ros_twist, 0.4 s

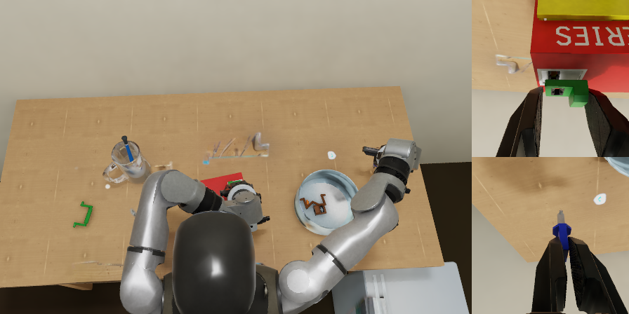R 311 -396 152, 34 -8 -94, 25 97 1, 6. L 265 -38 122, 57 10 -82, -18 98 0, 32. Camera -42 -15 1046, 39 -3 -92, -4 -100 1

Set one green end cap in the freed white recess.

right_twist: {linear: {x: 0.000, y: 0.000, z: 0.000}, angular: {x: 0.00, y: 0.00, z: 0.00}}
right_gripper: {position: 0.000}
left_twist: {linear: {x: -0.002, y: 0.000, z: -0.002}, angular: {x: 0.00, y: 0.00, z: 0.00}}
left_gripper: {position: 0.000}
